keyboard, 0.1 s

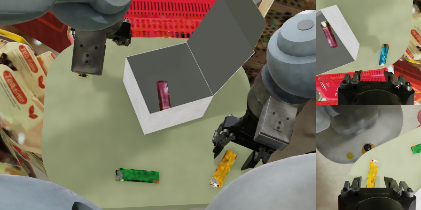R 224 664 247, -4 99 -10, -93 0 36, 53. L -18 595 447, 5 90 44, -100 1 8, 52. Camera 1207, 12 88 47, 99 -14 0

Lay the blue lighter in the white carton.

R> x1 L> a10 f18 w2 i3 e1
